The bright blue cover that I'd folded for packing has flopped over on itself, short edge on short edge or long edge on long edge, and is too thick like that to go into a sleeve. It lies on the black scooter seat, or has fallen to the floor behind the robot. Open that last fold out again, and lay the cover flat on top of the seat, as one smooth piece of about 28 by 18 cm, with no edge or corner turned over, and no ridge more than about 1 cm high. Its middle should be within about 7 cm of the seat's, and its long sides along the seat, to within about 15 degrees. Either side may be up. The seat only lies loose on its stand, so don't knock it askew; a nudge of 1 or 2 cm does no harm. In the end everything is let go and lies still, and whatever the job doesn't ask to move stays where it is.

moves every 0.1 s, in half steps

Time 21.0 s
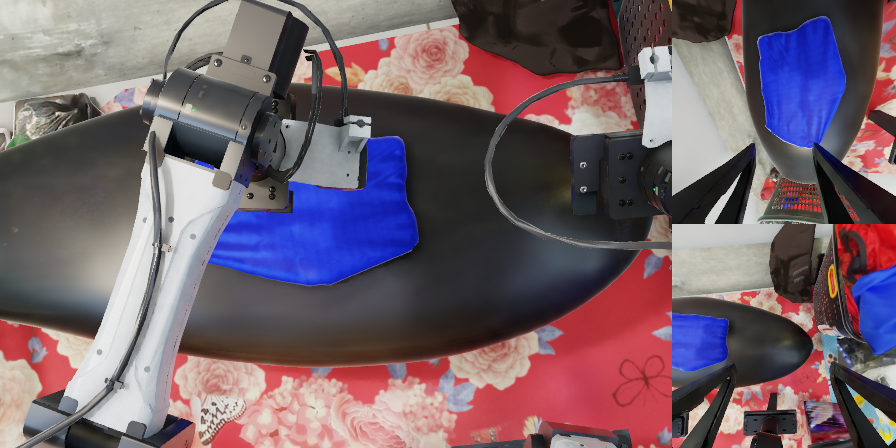C575 R563684314495587550599499511098 L481700319509598520496521402059

hold
hold
hold
hold
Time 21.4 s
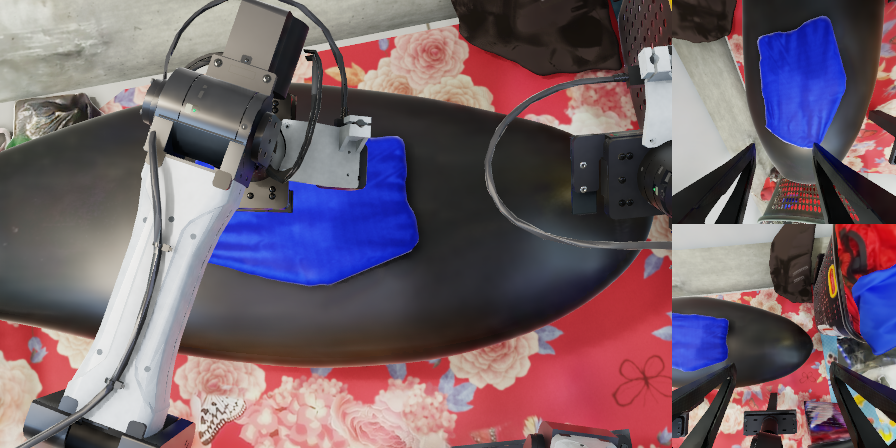C575 R563684314495587550599499511098 L481700319509598520496521402059

hold
hold
hold
hold
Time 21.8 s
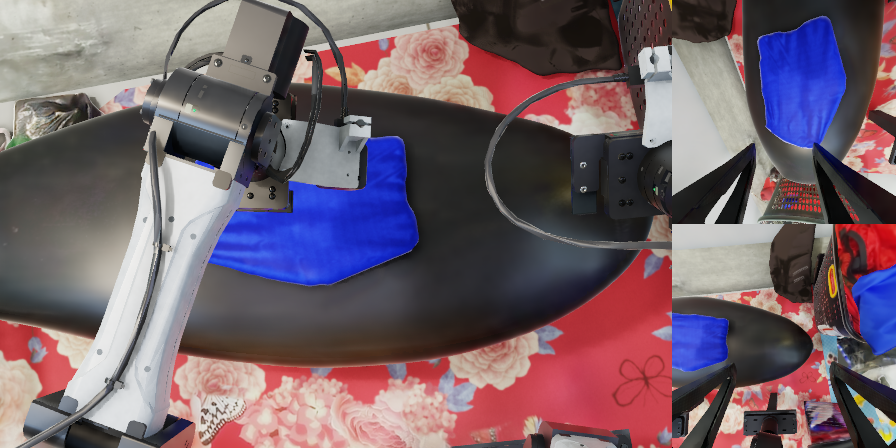C575 R563684314495587550599499511098 L481700319509598520496521402059

hold
hold
hold
hold
